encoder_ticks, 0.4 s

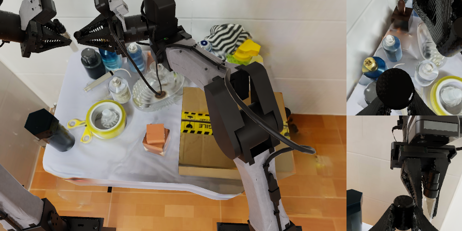R joints 31 132 104 33 -75 -2, 398 178 263, -26 96 2, 96 26 13, 17. L joints 16 112 110 -76 50 80, 420 236 233, 32 -70 -63, -93 -37 -7, 17. Camera 15 -42 678, 43 3 -90, 4 -100 -1
2399,3550,3235,2425,1196,2025,17,2228,3319,3296,1179,2614,2960,17

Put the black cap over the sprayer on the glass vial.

2397,3624,3416,2476,1224,2166,11,2228,3319,3296,1179,2614,2960,3
